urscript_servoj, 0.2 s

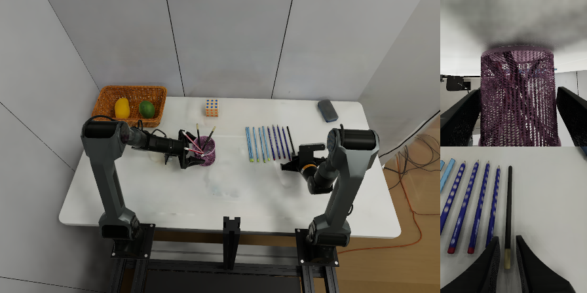R joints 0 113 -15 -10 -60 -5, 338 -280 19, 81 10 -57, 17 -98 7, 18. L joints -1 120 -49 -86 58 -31, 326 99 53, 13 -86 -49, 99 16 -2, 84. Camera -191 -8 916, 53 3 -85, 3 -100 -1
servoj([-0.0028, 1.9802, -0.2665, -0.1677, -1.0413, -0.0809]) # right
rq_move(209) # right
servoj([-0.0176, 2.0995, -0.8560, -1.4926, 1.0096, -0.5460]) # left
rq_move(40) # left

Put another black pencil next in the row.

servoj([-0.0302, 1.9050, -0.3032, -0.2907, -1.0494, -0.3274]) # right
rq_move(56) # left
